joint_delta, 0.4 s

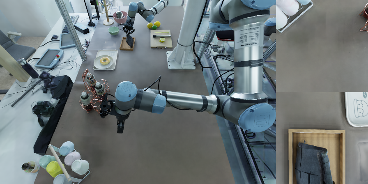R joints 42 -65 101 -83 104 -26, 545 -262 120, 25 -2 -97, 97 -6 25, 9. L joints -95 -83 -104 -97 -136 -8, 480 808 287, 21 0 -98, 3 -100 1, 87. Camera 351 1114 1009, 5 -58 -82, -100 -4 -3

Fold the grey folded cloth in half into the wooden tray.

R519525441531513486491
